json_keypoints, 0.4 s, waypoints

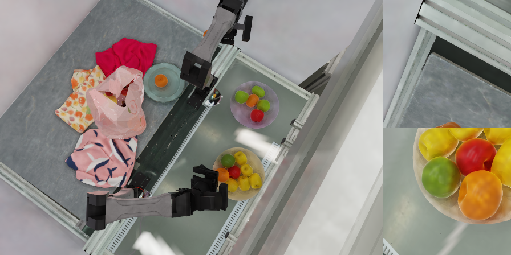R 217 -55 144, 14 59 -79, 50 -73 -46, 74. L -78 479 191, -16 17 -97, 43 -88 -23, 52. Camera 170 -58 1053, -10 16 -98, 84 55 0
{"right": {"points": [200.0, -125.9, 238.9, 193.0, -20.4, 165.2, 240.1, -89.1, 122.1]}, "left": {"points": [-58.9, 458.0, 308.1, -62.6, 447.5, 183.3, -93.3, 510.5, 199.6]}}

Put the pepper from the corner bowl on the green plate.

{"right": {"points": [223.9, -150.8, 239.4, 231.4, -46.8, 163.9, 286.8, -115.7, 132.6]}, "left": {"points": [-101.5, 421.7, 318.6, -115.2, 406.9, 196.0, -152.4, 457.2, 211.0]}}
